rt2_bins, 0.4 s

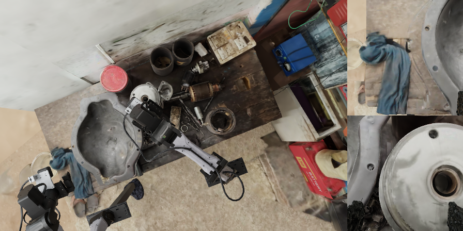R 407 -54 283, 47 22 -85, 52 -85 7, 70. L 271 350 322, 48 0 -88, -1 -100 -1, 94. Camera 292 -147 1404, 5 -1 -100, -35 -94 0

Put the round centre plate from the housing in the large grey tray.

0 127 128 128 128 128 128 66 128 128 128 128 128 128 0
